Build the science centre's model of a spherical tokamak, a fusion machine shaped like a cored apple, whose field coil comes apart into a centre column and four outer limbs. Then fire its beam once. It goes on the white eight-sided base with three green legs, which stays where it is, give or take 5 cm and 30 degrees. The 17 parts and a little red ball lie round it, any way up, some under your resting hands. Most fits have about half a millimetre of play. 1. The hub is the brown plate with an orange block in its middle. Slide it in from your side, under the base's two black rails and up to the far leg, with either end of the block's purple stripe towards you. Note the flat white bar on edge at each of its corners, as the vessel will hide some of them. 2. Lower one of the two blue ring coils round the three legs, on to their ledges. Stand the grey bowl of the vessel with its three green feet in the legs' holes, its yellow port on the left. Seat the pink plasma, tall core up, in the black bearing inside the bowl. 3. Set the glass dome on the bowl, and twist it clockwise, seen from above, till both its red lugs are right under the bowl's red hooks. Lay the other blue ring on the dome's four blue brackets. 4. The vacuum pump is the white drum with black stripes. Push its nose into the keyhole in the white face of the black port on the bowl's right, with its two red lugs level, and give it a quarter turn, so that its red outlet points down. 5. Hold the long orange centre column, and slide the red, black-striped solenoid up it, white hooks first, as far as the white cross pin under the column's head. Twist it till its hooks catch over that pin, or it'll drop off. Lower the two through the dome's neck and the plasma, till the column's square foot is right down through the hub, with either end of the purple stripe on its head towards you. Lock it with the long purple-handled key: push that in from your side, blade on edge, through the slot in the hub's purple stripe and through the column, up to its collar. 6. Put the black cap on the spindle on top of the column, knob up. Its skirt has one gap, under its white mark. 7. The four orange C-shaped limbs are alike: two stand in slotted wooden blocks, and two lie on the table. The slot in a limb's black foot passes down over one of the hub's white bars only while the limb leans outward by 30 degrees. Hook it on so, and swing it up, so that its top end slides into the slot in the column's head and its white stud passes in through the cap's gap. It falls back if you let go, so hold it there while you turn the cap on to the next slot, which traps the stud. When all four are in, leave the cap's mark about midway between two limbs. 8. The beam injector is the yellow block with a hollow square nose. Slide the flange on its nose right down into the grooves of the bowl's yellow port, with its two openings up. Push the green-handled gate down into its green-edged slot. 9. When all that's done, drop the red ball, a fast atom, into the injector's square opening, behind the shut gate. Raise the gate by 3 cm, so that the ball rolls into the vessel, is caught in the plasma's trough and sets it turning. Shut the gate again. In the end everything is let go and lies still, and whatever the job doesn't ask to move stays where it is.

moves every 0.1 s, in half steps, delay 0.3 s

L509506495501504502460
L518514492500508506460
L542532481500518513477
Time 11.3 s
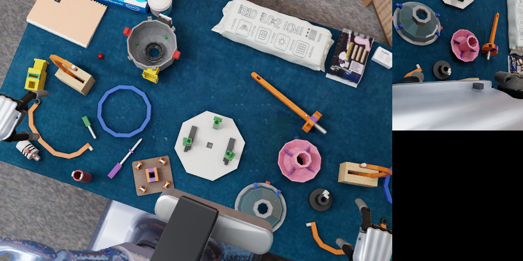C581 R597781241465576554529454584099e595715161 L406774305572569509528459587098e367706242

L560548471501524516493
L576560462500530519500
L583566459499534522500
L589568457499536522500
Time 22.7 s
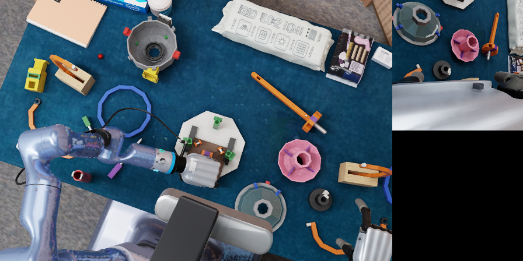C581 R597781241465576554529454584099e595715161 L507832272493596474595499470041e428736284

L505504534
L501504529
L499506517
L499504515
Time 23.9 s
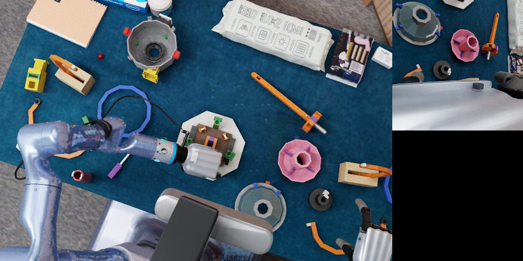C581 R597781241465576554529454584099e595715161 L507826277492597476595500470042e429730285

hold
hold
hold
hold
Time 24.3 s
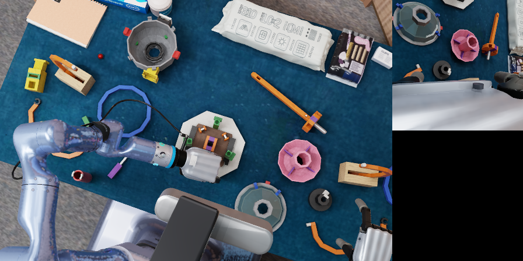C581 R597781241465576554529454584099e595715161 L507824274492597475595500470042e427728285

hold
L494492508500494500479
L488486515497490499479
L474470528495478498492
L462456538494466496500
L448450547492458496500
L445448548490454495500
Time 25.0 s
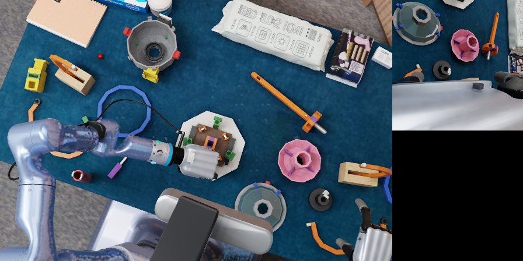C581 R597781241465576554529454584099e595715161 L505822277494597475597499476026e423726285

L442464553490452495500
L443480551490452495500
L442498553490452495500
L445506555491450492500
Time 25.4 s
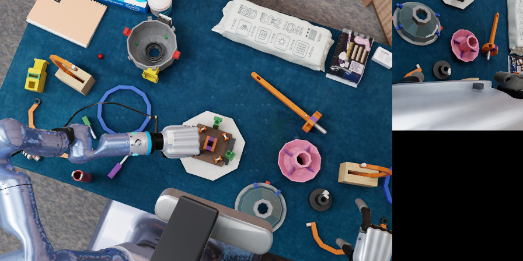C581 R597781241465576554529454584099e595715161 L494812290506596471600496508026e406721282

L443516557494450494500
L447520556491452492500
L446524559494452494500
L443526564494450496500
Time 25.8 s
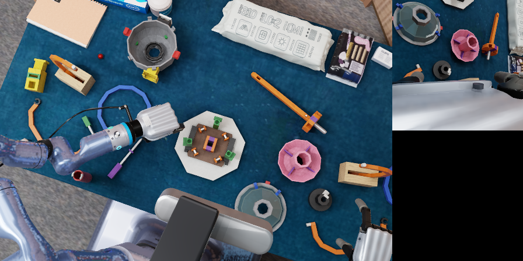C581 R597781241465576554529454584099e595715161 L481812302520594471590494543026e395724277

L443528564494450494500
L444526565496452493500
L442526566494450496500
L442526566494450496500
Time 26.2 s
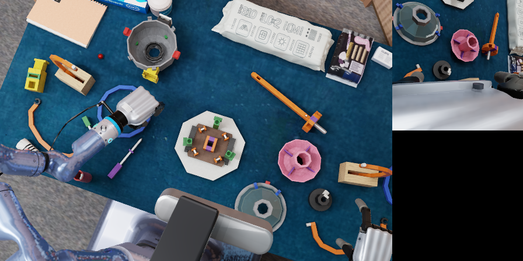C581 R597781241465576554529454584099e595715161 L470818314533591475569495572026e391730274

L445524567496452495500
L443526568496452495500
L449520562497456497500
L455518555497460497500
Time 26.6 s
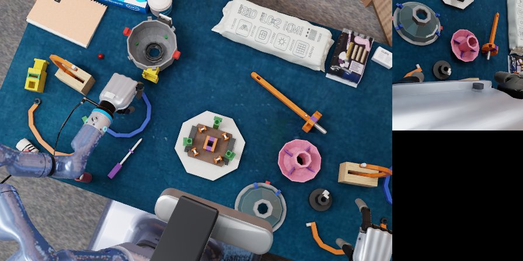C581 R597781241465576554529454584099e595715161 L457824327544588484538498592026e393737274

L472510541499474498500
L482506527502484499500
L492502513502492499500
L498500505
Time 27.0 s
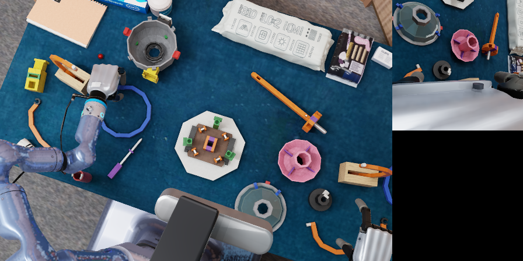C581 R597781241465576554529454584099e595715161 L447829338549587495509501600026e397742274

hold
hold
L507510502
L511520502
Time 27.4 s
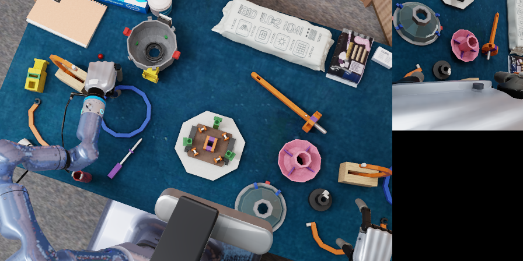C581 R597781241465576554529454584099e595715161 L446830341550587498504500600026e398743274

L513522502
L509518501
L506516500
L504512499
L504512499
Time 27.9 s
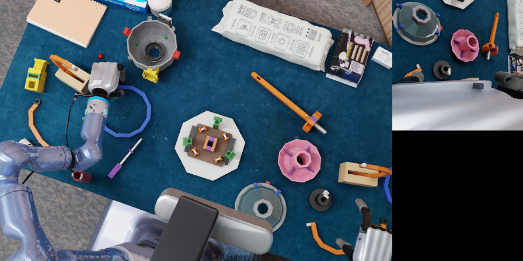C581 R597781241465576554529454584099e595715161 L448833341550586499503500600026e401746274

L506514498
L508516497
L506514498
L503510497
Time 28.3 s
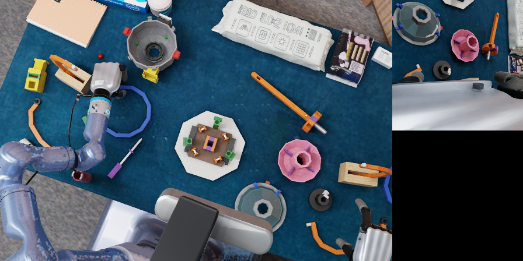C581 R597781241465576554529454584099e595715161 L449835342550586499503500600026e402748274

L499506496
L499504496
L499504496
L499504496
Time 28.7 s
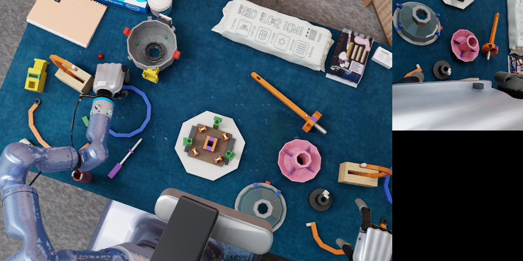C581 R597781241465576554529454584099e595715161 L450836342550586499503500600026e404750274

L499504496
L499504498
hold
hold
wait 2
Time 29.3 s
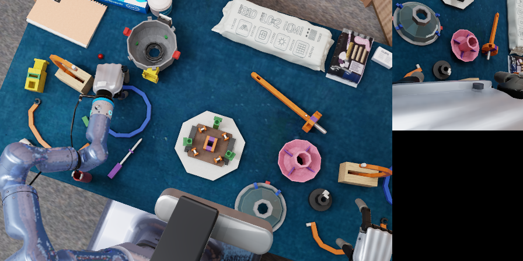C581 R597781241465576554529454584099e595715161 L450837341550587498503500600026e404750274

L500500500500500500475
L500500500500500500475
L500500500500500500495
L500500500500500500495
L500500500500500500495
hold
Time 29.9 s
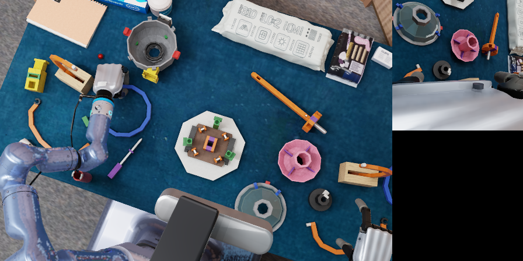C581 R597781241465576554529454584099e595715161 L450837341550587498503500600010e403749274

hold
L500498500
L500496500
L509468490499506498495
L517442482501512496495
L543438458501528491495
L566450433498542488495
L572458421496546489495
L567458422497544491495
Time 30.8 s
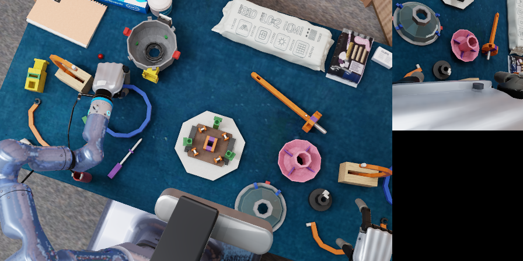C581 R597781241465576554529454584099e595715161 L453829339551586495511499599010e400744275

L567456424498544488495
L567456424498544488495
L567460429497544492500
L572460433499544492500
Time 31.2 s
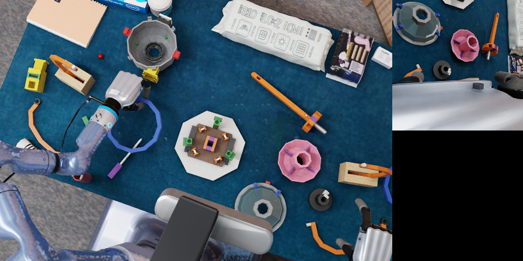C581 R597781241465576554529454584099e595715161 L468818324554581478542497591005e393735274

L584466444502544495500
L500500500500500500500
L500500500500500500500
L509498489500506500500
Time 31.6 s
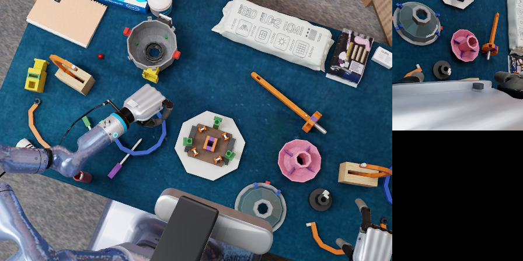C581 R597781241465576554529454584099e595715161 L483811309549577459569494572000e391730274

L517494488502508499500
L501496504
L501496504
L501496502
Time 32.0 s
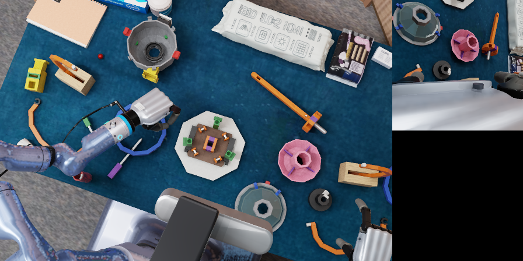C581 R597781241465576554529454584099e595715161 L485811307547577458572494569000e392730275

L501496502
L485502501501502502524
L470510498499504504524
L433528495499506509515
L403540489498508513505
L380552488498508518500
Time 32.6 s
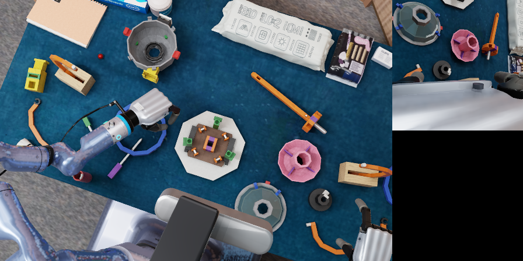C581 R597781241465576554529454584099e595715161 L482811307546578457573495568016e390729274

L379552486499510517500
L378552489502510518500
L382550489501510516500
L415536493500506513500
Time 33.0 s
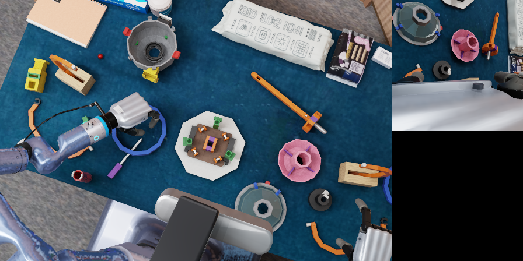C581 R597781241465576554529454584099e595715161 L466817304538580453578500563017e384726270

L442524497501504510500
L473508496
L487506498
L496502499
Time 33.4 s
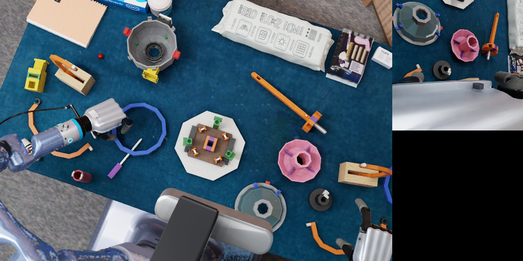C581 R597781241465576554529454584099e595715161 L446825302527583451581508558018e382724268

L497502499
L497502497
L497502497
hold
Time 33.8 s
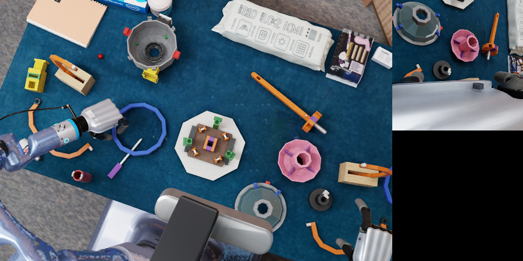C581 R597781241465576554529454584099e595715161 L444826302526583451581508558018e382724268

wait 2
L502512493498500501507
L504522488498500501507
L506524485498500501505
L501518491
L500514494
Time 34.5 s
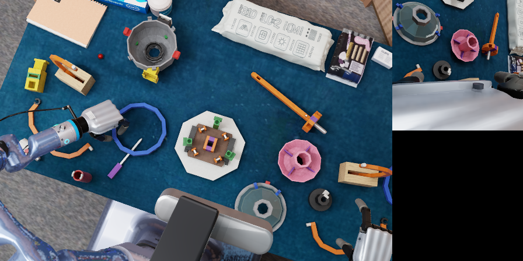C581 R597781241465576554529454584099e595715161 L445827301526583451581509558020e382725268

L500512494
L502512493
L501508496
L501510496
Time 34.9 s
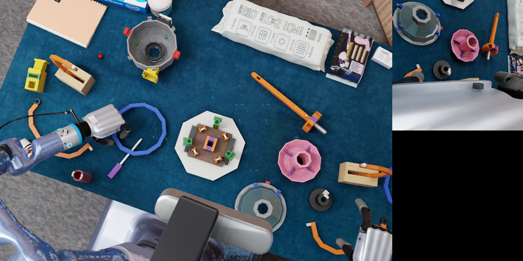C581 R597781241465576554529454584099e595715161 L445831299525583451581509557021e382728267

L502512495
L502510495
L500504500
hold
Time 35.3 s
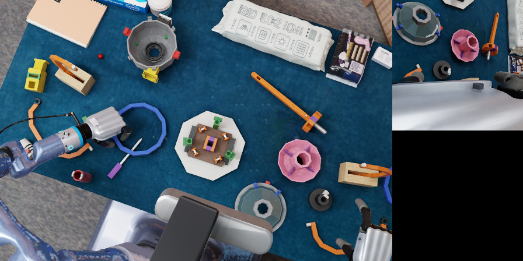C581 R597781241465576554529454584099e595715161 L445833298525583450581509557021e382730267

hold
hold
L501500502500500500475
L501500502500500500475
L502500499500500500495
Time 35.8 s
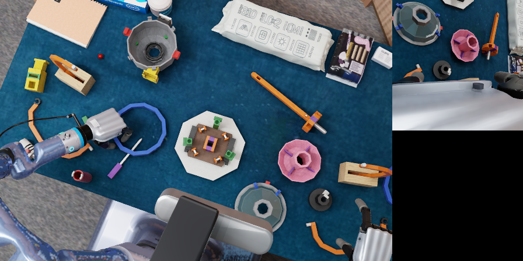C581 R597781241465576554529454584099e595715161 L446834297525583450581509557021e382731267

L502500499500500500495
L502500499500500500495
L502492499
L502486499
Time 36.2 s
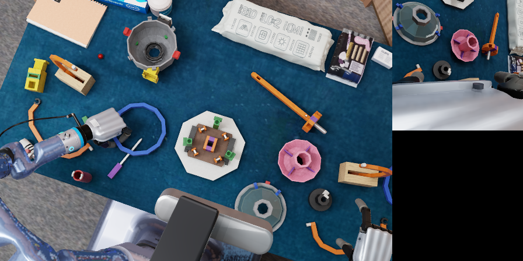C581 R597781241465576554529454584099e595715161 L445834297525583450581510558010e382731267

L505464502
L511446502
L535422497503498497495
L555408488
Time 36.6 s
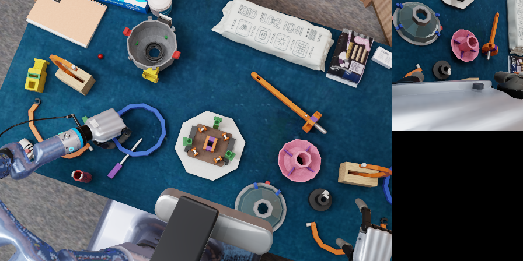C581 R597781241465576554529454584099e595715161 L445832297525583450581510558010e381729266

L579410477502496495495
L588420472502496495495
L605444462499496492495
L615464465504496492495
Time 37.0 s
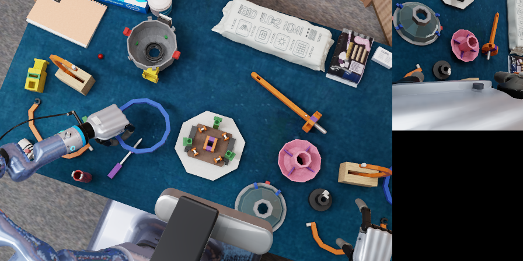C581 R597781241465576554529454584099e595715161 L451817297525585453580509560010e380718266

L620486461502496493495
L612504464502496495495
L607514468503494497495
L604514471505494496495
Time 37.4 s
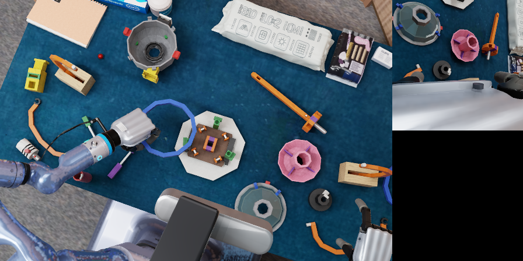C581 R597781241465576554529454584099e595715161 L472808292529585457577505563010e386720271

L587516477505494496495
L570516489505494496495
L537514502504496499495
L511512507
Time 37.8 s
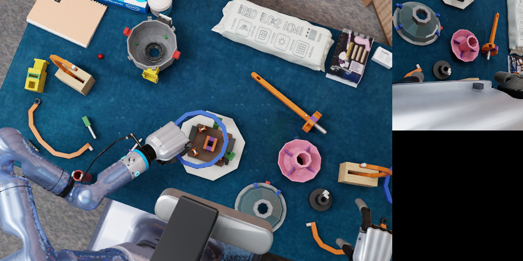C581 R597781241465576554529454584099e595715161 L494812284532586460575503566010e404735280

L499508511
L499504503
hold
hold
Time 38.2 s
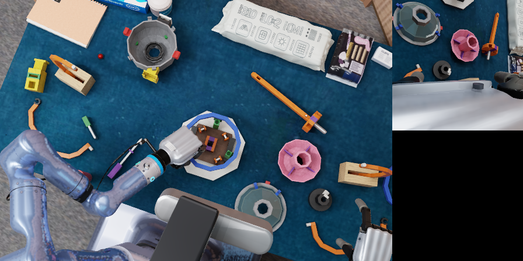C581 R597781241465576554529454584099e595715161 L501814283534586462574500567010e413742280

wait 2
L496508501
L496514501
L496520501
L497518499
L498512501
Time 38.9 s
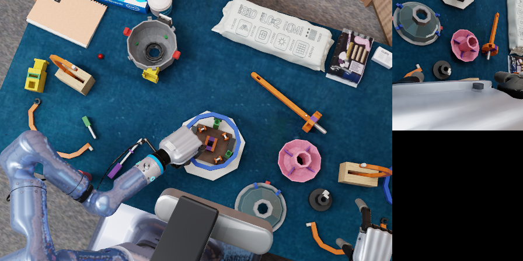C581 R597781241465576554529454584099e595715161 L500815284534586462574500567010e413742280

L498510501
L500512500
L499516498
L498516501
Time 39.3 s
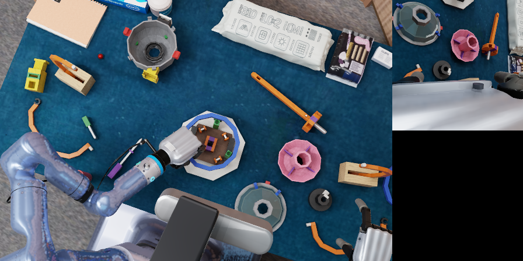C581 R597781241465576554529454584099e595715161 L500818284534586462574500567010e413744279

L498510501
L498504501
hold
hold
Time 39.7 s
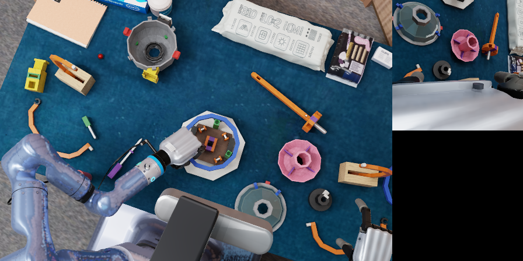C581 R597781241465576554529454584099e595715161 L500821284534586462574500567010e413746279

L500500500499500503515
L500500500499500503515
L502498499500500500508
hold
hold
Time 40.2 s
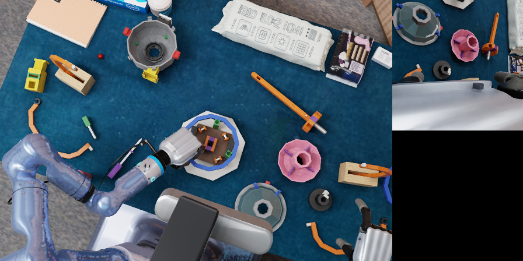C581 R597781241465576554529454584099e595715161 L500821283533586462574501567012e413746279

hold
L499492503
L496486506
L489470517
